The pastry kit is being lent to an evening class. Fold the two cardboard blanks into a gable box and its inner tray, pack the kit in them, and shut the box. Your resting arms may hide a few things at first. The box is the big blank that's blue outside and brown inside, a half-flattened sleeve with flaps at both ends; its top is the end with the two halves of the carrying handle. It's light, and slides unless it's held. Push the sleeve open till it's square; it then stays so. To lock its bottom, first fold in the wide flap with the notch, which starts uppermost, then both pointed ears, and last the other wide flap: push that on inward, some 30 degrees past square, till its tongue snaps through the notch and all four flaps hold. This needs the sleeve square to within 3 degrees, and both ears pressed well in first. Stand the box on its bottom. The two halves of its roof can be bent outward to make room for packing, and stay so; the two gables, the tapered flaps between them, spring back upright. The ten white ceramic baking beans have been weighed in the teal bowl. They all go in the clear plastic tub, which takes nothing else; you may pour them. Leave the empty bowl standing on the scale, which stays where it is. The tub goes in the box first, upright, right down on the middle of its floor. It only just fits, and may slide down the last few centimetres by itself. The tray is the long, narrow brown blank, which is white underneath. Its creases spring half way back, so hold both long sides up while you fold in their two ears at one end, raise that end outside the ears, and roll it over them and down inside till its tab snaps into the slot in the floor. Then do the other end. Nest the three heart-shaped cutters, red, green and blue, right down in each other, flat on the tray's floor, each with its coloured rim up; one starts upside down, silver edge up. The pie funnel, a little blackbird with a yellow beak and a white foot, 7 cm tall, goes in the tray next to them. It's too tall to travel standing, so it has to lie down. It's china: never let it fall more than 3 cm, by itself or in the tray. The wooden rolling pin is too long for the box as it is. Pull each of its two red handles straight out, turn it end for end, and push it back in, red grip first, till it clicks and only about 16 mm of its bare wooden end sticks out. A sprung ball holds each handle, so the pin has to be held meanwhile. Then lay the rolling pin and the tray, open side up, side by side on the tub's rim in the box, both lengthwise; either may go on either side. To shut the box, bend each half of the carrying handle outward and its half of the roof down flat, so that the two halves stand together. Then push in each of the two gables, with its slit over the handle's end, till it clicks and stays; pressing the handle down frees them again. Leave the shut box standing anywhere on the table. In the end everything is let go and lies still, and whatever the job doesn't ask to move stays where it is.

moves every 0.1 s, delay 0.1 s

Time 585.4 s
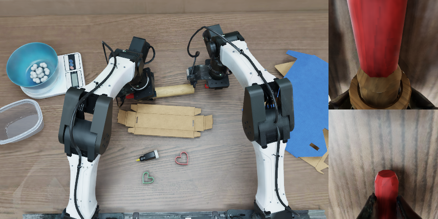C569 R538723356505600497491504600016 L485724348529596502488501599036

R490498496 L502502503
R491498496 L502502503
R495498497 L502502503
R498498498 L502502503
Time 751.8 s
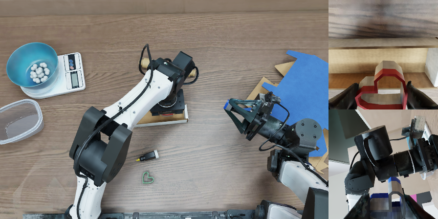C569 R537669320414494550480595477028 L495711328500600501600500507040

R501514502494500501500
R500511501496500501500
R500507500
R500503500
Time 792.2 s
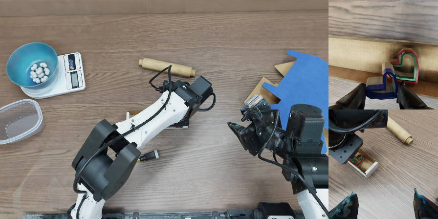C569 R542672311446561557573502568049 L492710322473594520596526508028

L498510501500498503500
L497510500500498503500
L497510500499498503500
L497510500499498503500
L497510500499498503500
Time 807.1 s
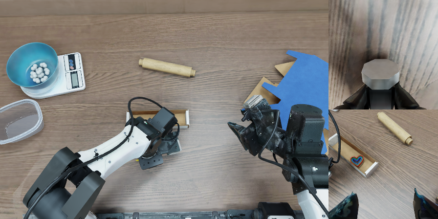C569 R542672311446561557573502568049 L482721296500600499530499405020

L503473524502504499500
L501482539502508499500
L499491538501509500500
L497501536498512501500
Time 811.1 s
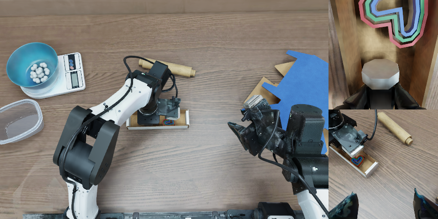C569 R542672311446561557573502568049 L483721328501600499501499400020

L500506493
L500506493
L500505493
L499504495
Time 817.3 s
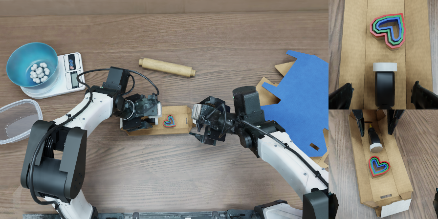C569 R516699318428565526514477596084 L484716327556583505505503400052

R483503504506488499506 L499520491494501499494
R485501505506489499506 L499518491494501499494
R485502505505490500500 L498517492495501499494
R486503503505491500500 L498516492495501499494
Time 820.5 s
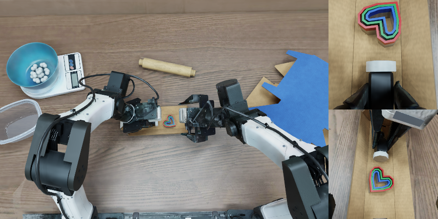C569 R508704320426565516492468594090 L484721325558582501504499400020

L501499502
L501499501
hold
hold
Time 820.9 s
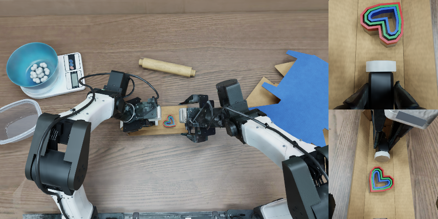C569 R508704320426565516492468595090 L484721325558582502504499400020

hold
L506499500
L511499500501501500500
L510500500
L510500499
L508500502500499500500
L506500503
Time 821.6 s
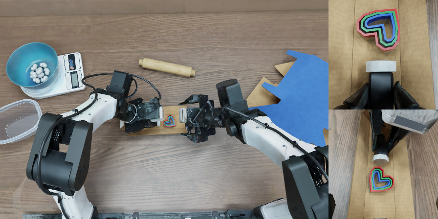C569 R508704320426565516492468595090 L486721325558582501503498400020

L505500502
L504500502
L504500501
L504500501
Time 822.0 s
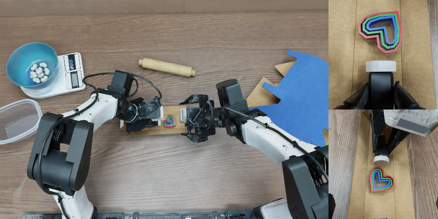C569 R508704320426565516492468595090 L486721325558582501504498400020

L504500501
L503501501501500501514
L501501501500500501509
hold
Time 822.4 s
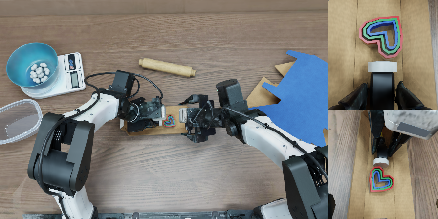C569 R508704320426565516492468595090 L488721325558581501504499400028

hold
hold
hold
hold
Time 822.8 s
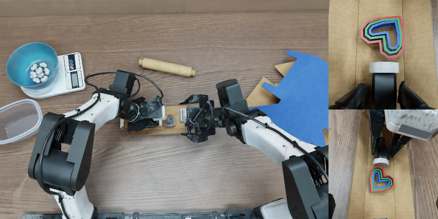C569 R508704320426565516492468595090 L487721326558582502504499400029

L499503498
L499506497
L499509496498500500500
L498511494
L498509494
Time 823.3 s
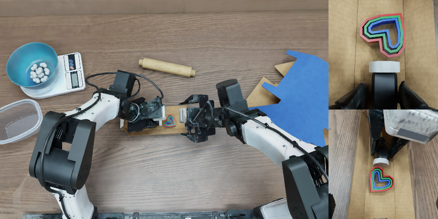C569 R508704320426565516492468595090 L487722326557582501504498400029

L496508494498499502500
L495509492497499503500
L495509492497499503500
L495509492498499503500
L495509492498499503500
L495509492498499503500
L495509492498500503500
L494509492498500503500
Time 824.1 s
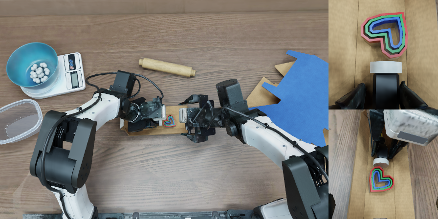C569 R508704320426565516492468595090 L488723326557582502505499400029

L494509492498500503500
L495508492498500503500
L495508492498500503500
L495508492498500503500
L495508492498500502500
L496508492497500502500
L496508492497500503500
R501514501 L495508492497500503500
R501526503499501500500 L495508492498500503500
R502533501497502499500 L496508493498500502500
R505530495495502498500 L496508492497500502500
R506525497496502499500 L495508492497500503500
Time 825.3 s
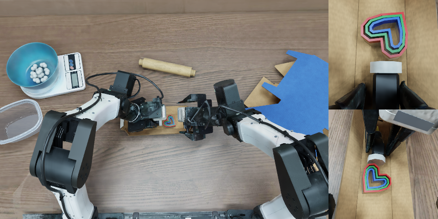C569 R507709323426565517492467594090 L488723326557582502505499400029

R505519502497502500500 L495508492497500503500
R506516501496502500500 L495508493498500503500
R505511503496502500500 L496508493498500502500
R504505508497502500500 L496508492497500502500
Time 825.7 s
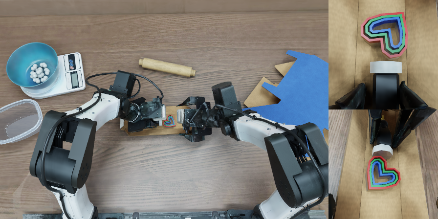C569 R507715323426566515492470595090 L488723326557582502505499400029

R504503510498502500500 L495508492497500503500
R505501514498503499500 L495508492497500503500
R505500517497503499500 L495508493498500503500
R505499519497503499500 L496508493498500502500
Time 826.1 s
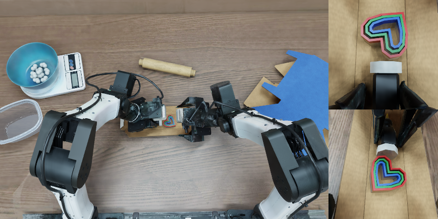C569 R506716322426567509491476597090 L488723326557582502505499400029

R504499517494503499500 L496508492497500502500
R504499515490502499500 L496508492497500503500
R504498513493502500500 L495508492497500503500
R504497513 L496508493498500502500
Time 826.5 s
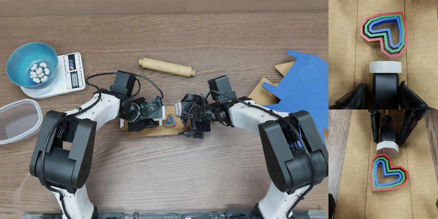C569 R506717324428569502491488599090 L487723326557582502505499400029

R504498506 L496507493
R504501502 L496506494
R504501501 L496506495498500502500
R504500501 L497505495
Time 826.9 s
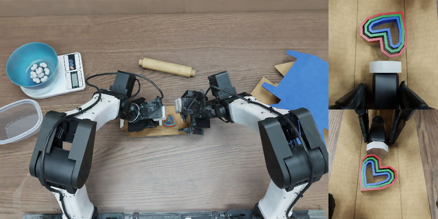C569 R506717326428569502492488599090 L487723326557582502505499400029

R503500501 L497506495
L497506495
L497506495
L497506495
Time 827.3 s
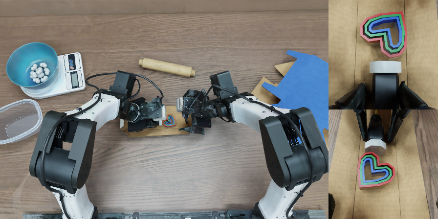C569 R507716326427568502492489599090 L487723326557582502505499400029

L496506495
L497506494
L497506494498500502500
R499492496506500500500 L497506495
R498484492511499500500 L497506495
R499481485515499500500 L497506495
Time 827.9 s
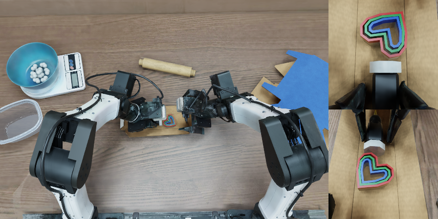C569 R507716326426568504493487599090 L487723326557582502505499400029

R501478484518499500500 L496506495
R501485480518500499500 L496506495
R502493478517501499500 L497506495
R502498483511501498500 L496506494498500502500
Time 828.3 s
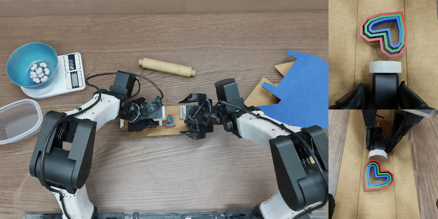C569 R507711323424564516493468595090 L487723326557582502505499400029

R502500489505501497500 L496507494498500502500
R500504493503501498500 L496506495
R500508493503500498500 L497506495
R500511491 L497506495
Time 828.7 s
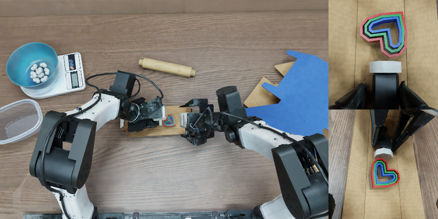C569 R508711321425563520493463593090 L487723326557582502505499400029

R500513490 L496506495
R500515490 L496506495498500502500
R500515489499500497500 L497506495
R499514493501500497500 L497506495
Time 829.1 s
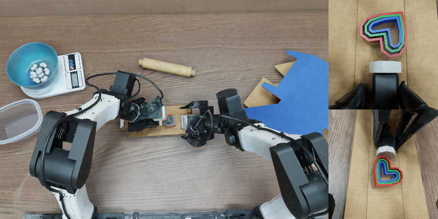C569 R508713320425563521494461592090 L487723326557582502505499400029

R498512497503500498500 L496506495
R499512498503500498500 L496506494498500502500
R499511495 L496507494498500502500
R500509493 L497506495
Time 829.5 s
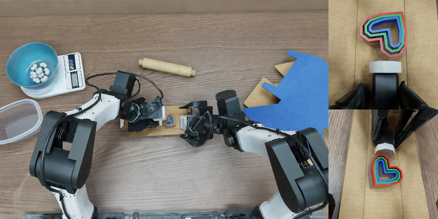C569 R508715321425561523494458591090 L487723326557582502505499400029

R500507493 L497506495
R500507493 L496506495
R500507493 L496506495498500502500
R500507493 L497506495
R500505494 L496506495
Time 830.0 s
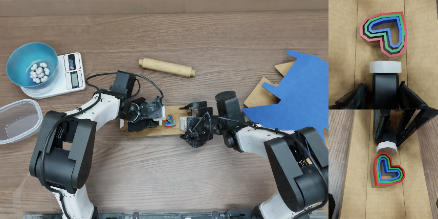C569 R508716321425562523493458591090 L487723326557582502505499400029

R500502497 L496506495
L496506494498500502500
L496506494498500502500
L497506495
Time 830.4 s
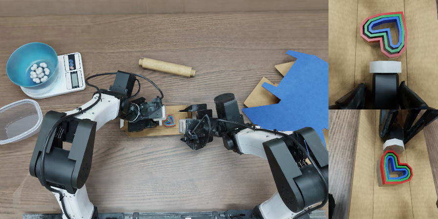C569 R508717319426563523493459591090 L487723326557582502505499400029

L497506495
L496506495
L496506495
L497506495
L497506495
L496506495
L496506495498500502500
R500499507499501501500 L496506494498500502500
R501500513497501501500 L496507494498500502500
R501500516495501500500 L497506495
R499500517494501501500 L497506495
R500498518495501501500 L497506495
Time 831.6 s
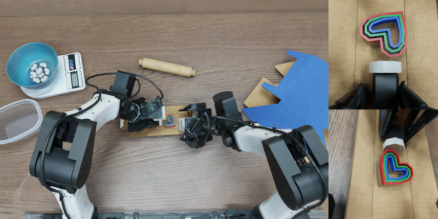C569 R507718320427565521492462592090 L487723326557582502505499400029

R501497517495501501500 L497506494498500502500
R501495517495501501500 L496506495498500502500
R501494517495501502500 L496506495498500502500
R501495517495501502500 L497506495
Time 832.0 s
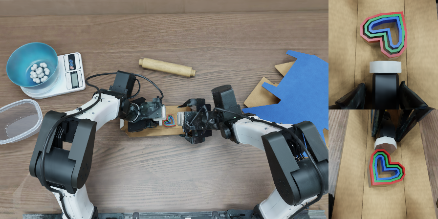C569 R507717323427567517492468594090 L487723326557582502505499400029

R501493519496501502500 L496506494
R501493519 L496506495
R501493521498501502500 L497506495
R501494523496501502500 L497506495
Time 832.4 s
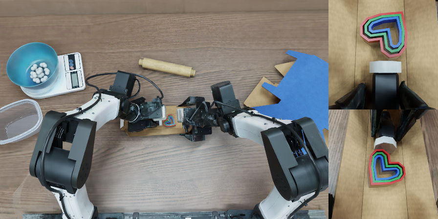C569 R507717323428568512492474596090 L487723326557582502505500400029

R501494523498502502500 L496506494498500502500
R500495520495501502500 L496506494498500502500
R499497517490501501500 L497506495498500502500
R500496517493501501500 L497506495
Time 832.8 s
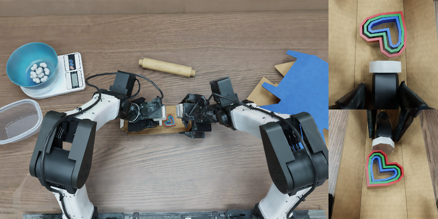C569 R507718324428569505491483598090 L487723326557582502505500400029

R500495516498501502500 L497506495498500502500
R500494515501502503500 L496506494498500502500
R501494515501502503500 L496506494498500502500
R501494515501502503500 L497506494498500502500
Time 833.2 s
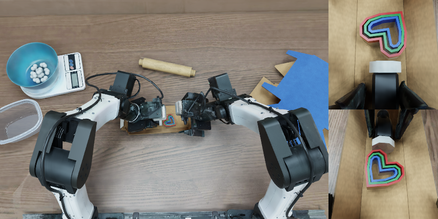C569 R507718325429570501490488599090 L487723326557582502505500400029

R501494515501501503500 L497506495
R501496513 L497506495
R501498509 L497506494498500502500
R502500504 L497506494497500502500
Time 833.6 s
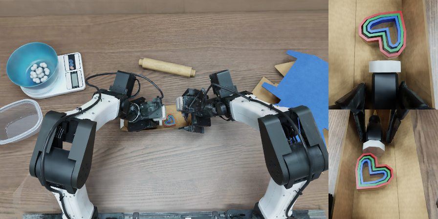C569 R506716328426568502491487599090 L487723326557582503505500400029

R502501502 L497506494498500502500
R502501501 L497506494497500502500
R502501501 L496506493497500502500
R502501501 L496506493497500502500
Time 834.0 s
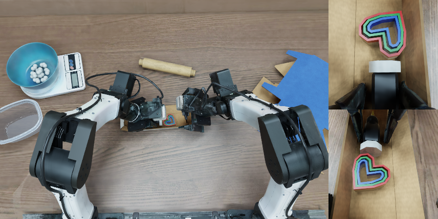C569 R506716328426567502492487599090 L487723326557582503505500400029

L496507493497500502500
L496507493497500502500
L496507493497500502500
L496507493497500502500
R502504503497501499500 L496507493497500502500
R503507507493501498500 L496507493497500502500
R501508507490500499500 L496507493497500502500
R499508506490499499500 L496507493497500502500
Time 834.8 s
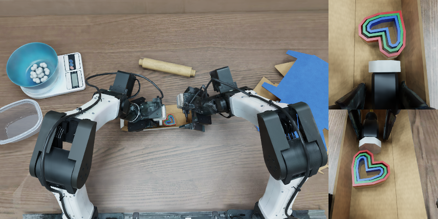C569 R507718329427568498492494600090 L487723326557582503505500400029

R497506502491498499500 L496507492497500502500
R497504501491498500500 L497506493497500502500
R497502501495499500500 L497505494497500502500
R497500501 L497505495498500502500
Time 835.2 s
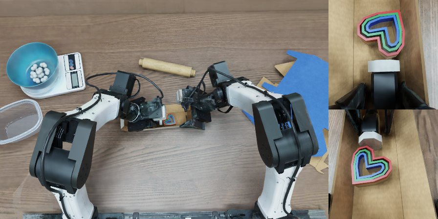C569 R507720329429569488491508599090 L487723327557582503505500400029

R497499501 L497506494497500502500
R497500501 L497506494497500502500
R497499496500499501495 L498504496498500501500
R497498492499499501495 L499502497498500500500
R498499492500499501494 L500500498499500499500
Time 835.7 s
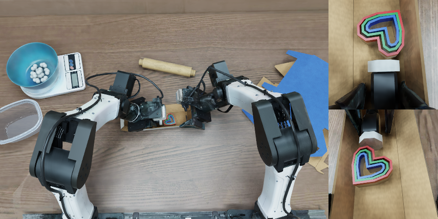C569 R507720329428569487491509599088 L487723327557582503505500400029

R498499492501500501494 L500499499
R498499491501500501494 L501490502501501498500
R499500491500500500494 L501481506502500498500
R500499492500500499494 L501473505502500498500
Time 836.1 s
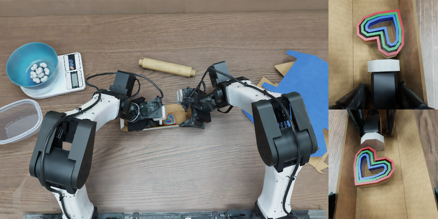C569 R507720329427568488490508599081 L487723327557582503505500400028

R500500492500500499494 L501466507503500497500
R500500491499500499494 L495453511506500496500
R500499491499500499494 L490442517509500495500
R499498493 L490437522512500494500
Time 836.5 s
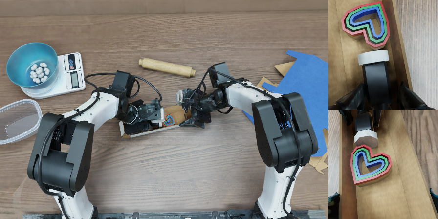C569 R507720328428568488490507599073 L484720322553585496506491401028

R498499492499500500494 L482443524514501490500
R498500491500499501494 L474451520513501487500
R498500491 L477459518512502486500
R498502492500499501494 L478461515513504483500
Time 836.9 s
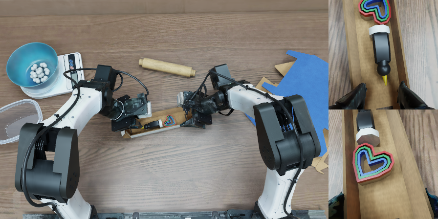C569 R508720327428569490491506599067 L474713322555583496509490401028

R498504493500499501495 L476462513514505481500
R498504493 L479465514514504482500
R498507493 L491469519501487486500
R498509494 L502472520485470489500
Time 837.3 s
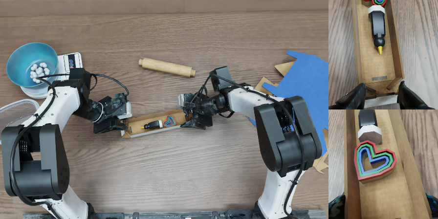C569 R508721326428569491491504600062 L465709320564577496509488401028

R497507496500499500500 L506475518470456490500
R497506499501499500500 L505477518462447491500
R497506498 L505477518457443492500
R497505497 L505478518455441492500
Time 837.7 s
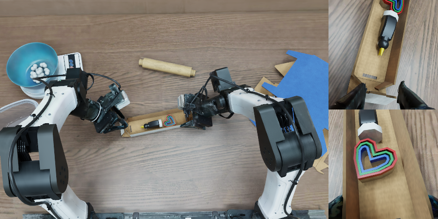C569 R508721327428569493492502600062 L464709320566575498545459421028

R497505496 L504478518454440493500
R497505496 L504479518454440493500
R497505496 L497485517468455493512
R497505496 L492490516483471493512
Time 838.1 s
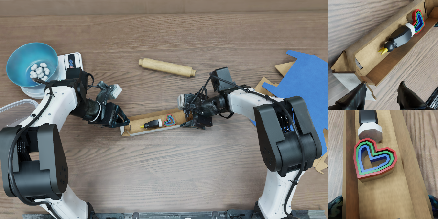C569 R508721327428569493492501600062 L464709319566576499574435484031

R497505496 L489493515494484493506
R498504496 L490494513500491494500
R499504496 L494492513503495494500
R499504497 L495490513505497495512
